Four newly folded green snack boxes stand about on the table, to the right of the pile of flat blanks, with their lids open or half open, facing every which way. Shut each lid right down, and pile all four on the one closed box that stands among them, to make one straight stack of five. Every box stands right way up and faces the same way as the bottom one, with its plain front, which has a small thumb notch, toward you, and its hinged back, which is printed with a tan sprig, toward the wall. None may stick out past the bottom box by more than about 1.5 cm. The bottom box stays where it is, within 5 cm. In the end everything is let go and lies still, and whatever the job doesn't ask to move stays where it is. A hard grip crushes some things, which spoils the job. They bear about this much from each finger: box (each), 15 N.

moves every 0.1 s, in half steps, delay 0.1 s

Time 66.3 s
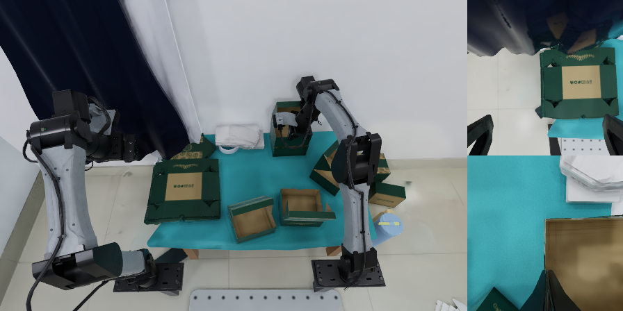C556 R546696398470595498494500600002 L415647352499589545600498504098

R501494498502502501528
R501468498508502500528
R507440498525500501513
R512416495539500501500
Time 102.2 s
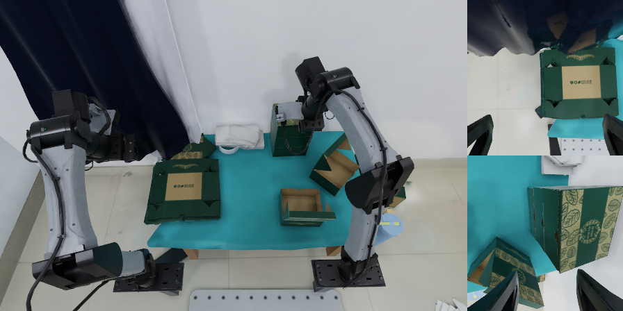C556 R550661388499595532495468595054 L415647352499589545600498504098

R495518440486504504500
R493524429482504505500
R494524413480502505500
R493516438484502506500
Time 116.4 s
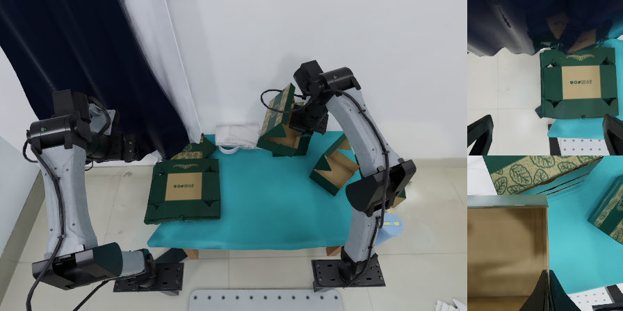C556 R545661376489598519595516472002 L415647352499589545600498504098

R511494526505560506500
R513494529505560506500
R514498531505560506500
R514498531505560506500
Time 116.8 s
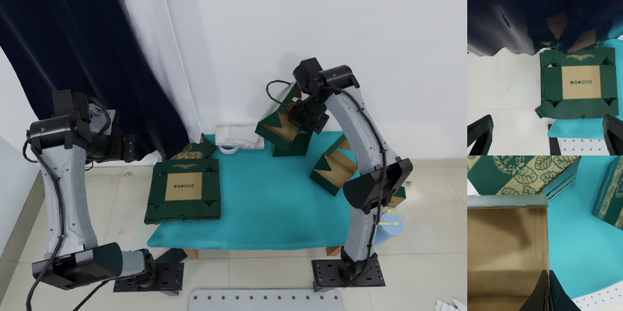C556 R545660379490597522582521447002 L415647352499589545600498504098

R512498531505560506500
R512498531507560506500
R513498529507560506500
R513496527506560508500
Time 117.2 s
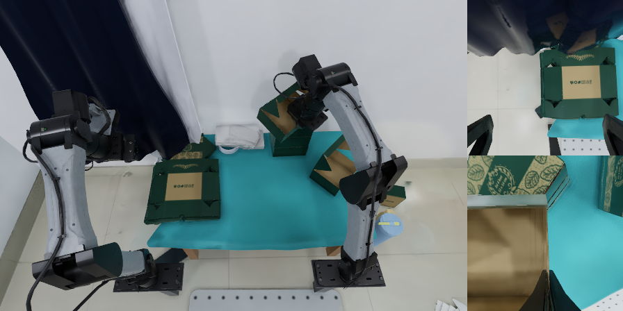C556 R545660383492596525566524428002 L415647352499589545600498504098

R513494529508562509500
R513496527508562509500
R516496525506560508500
R517498528506560508500
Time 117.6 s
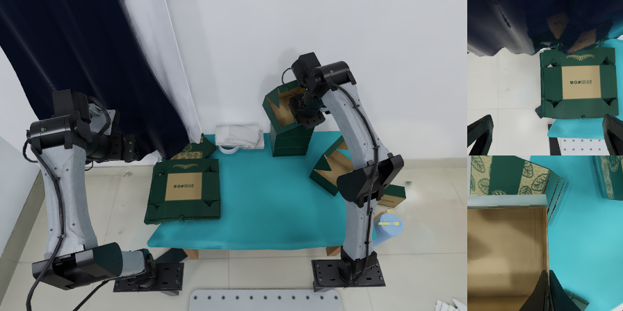C556 R545659387494595529538529412002 L415647352499589545600498504098

R521510535504554507500
R523520536503548505500
R522522533501536502500
R516522525502524499500
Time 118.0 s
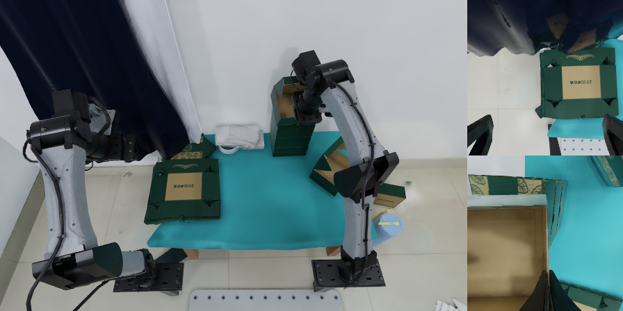C556 R547661391496595531513531406002 L415647352499589545600498504098

R509520519501514496500
R509522511499508496500
R510528509496504493500
R510530509496502493500
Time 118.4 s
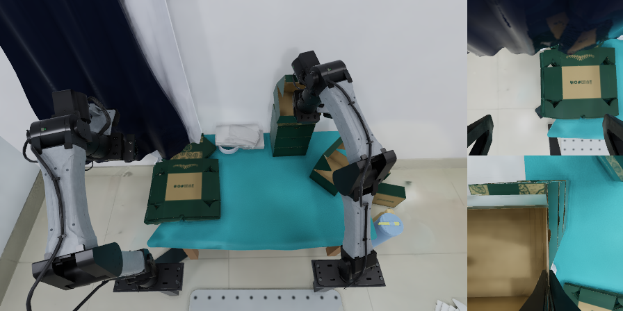C556 R547663394497595532506532405002 L415647352499589545600498504098

R510530509496502493500
R508532509494502492500
R508528507494502492500
R507522504495502494500
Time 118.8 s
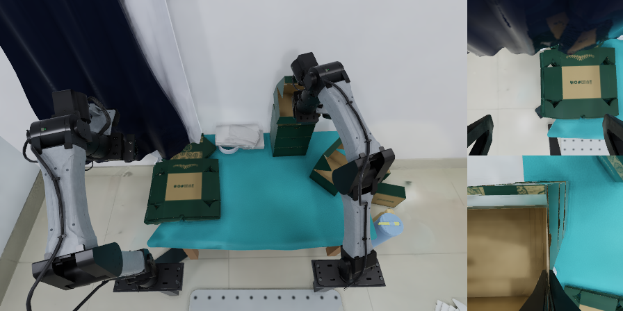C556 R547665395497595531505531405002 L415647352499589545600498504098

R510510503
R508504500
R508504500
R506504500
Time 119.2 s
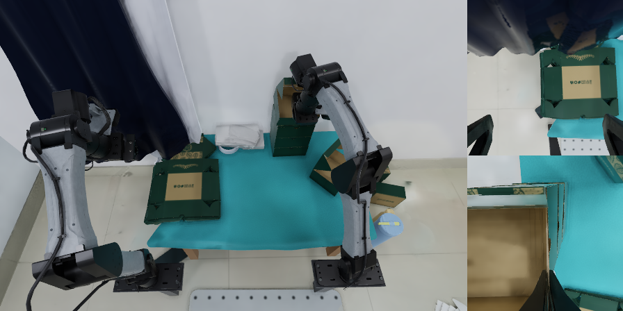C556 R548667396498596529505529404002 L415647352499589545600498504098

R506504500
R506504500
R506504500
R504502499
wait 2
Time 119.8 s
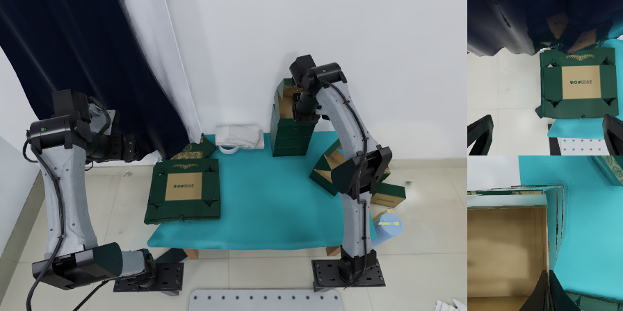C556 R548668396499596528505528404002 L415647352499589545600498504098

hold
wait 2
R502504501
R506512502498500499500
R507504506502500501507
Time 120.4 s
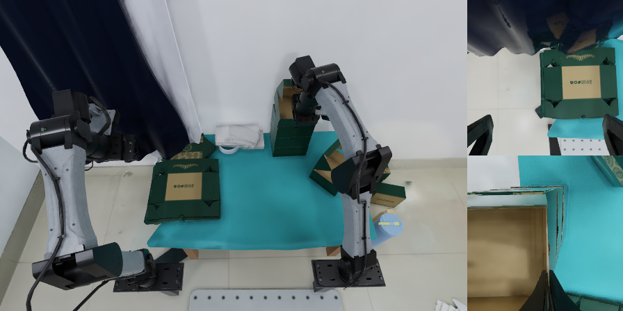C556 R548669396500596528505528404002 L415647352499589545600498504098

R505496512506500502507
R504492514508500500509
R502488515508498500506
R502488509506498500500
